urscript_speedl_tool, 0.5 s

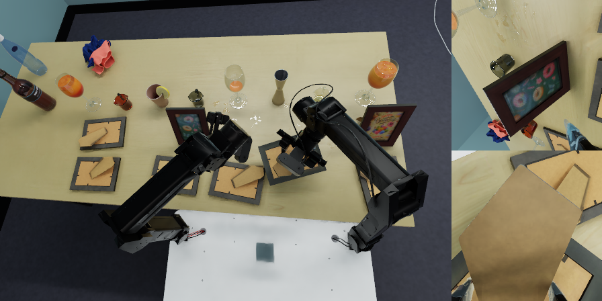R 99 805 241, -41 86 -30, -77 -16 62, 50. L -135 697 298, -18 77 61, -30 55 -78, 86. Camera 943, -12 93 33, 99 13 0

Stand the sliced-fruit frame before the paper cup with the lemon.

speedl(in_tool([-0.011, 0.075, -0.004, -0.16, 0.11, 0.71]), a=5) # right
rq_move(233) # right
speedl(in_tool([0.021, 0.009, -0.016, 0.08, -0.05, 0.03]), a=5) # left
rq_move(5) # left
